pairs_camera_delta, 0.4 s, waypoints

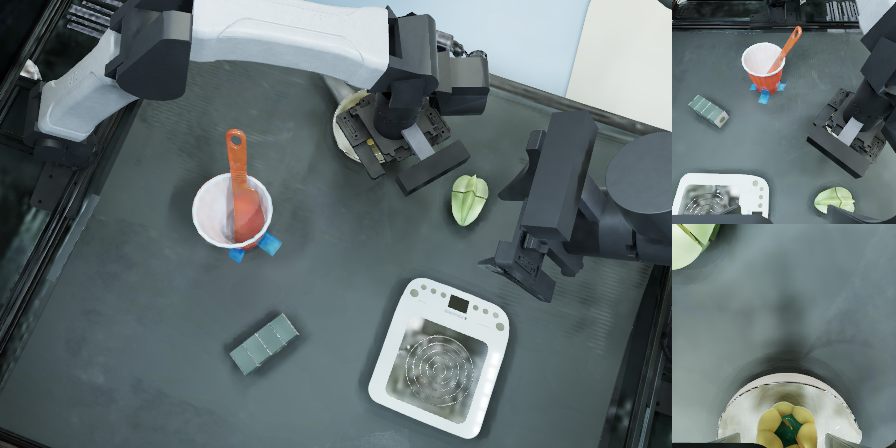R 56 -153 784, 2 22 97, -86 49 -10, 73. L 168 8 540, -69 -8 72, 34 -92 22, 74. Camera 766, 0 -23 -97

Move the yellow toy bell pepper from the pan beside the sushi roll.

R: position x=-4 y=+3 z=+13 rotation rx=+0.0 ry=-1.3 rz=-0.3 grip=-40 | L: position x=+0 y=+0 z=+0
